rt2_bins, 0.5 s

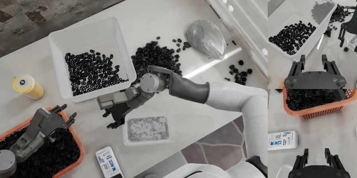R 336 40 108, 0 73 -68, 99 -12 -12, 40. L 422 146 170, 35 -79 -50, -93 -37 -6, 40. Camera 163 24 1016, 25 -14 -96, -49 -87 0

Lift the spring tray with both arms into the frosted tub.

0 116 71 125 126 137 101 114 84 92 115 150 129 90 115
